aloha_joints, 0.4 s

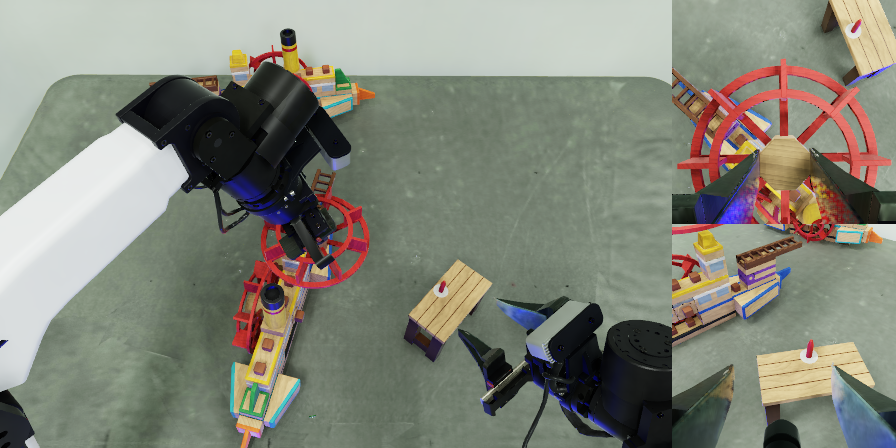R joints 15 30 24 -20 -21 -10, 232 -182 173, 71 54 -45, 61 -79 0, 59. L joints -40 105 112 -73 6 22, 323 21 233, 22 -34 -91, -88 -48 -3, 31. Camera -7 -8 715, 57 0 -82, 1 -100 0
[-0.690, 1.832, 1.956, -1.271, 0.104, 0.375, 0.35, 0.257, 0.527, 0.422, -0.346, -0.358, -0.181, 0.67]

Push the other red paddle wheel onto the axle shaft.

[-0.915, 1.670, 1.793, -1.264, 0.178, 0.509, 0.00, 0.257, 0.527, 0.422, -0.346, -0.358, -0.181, 0.68]
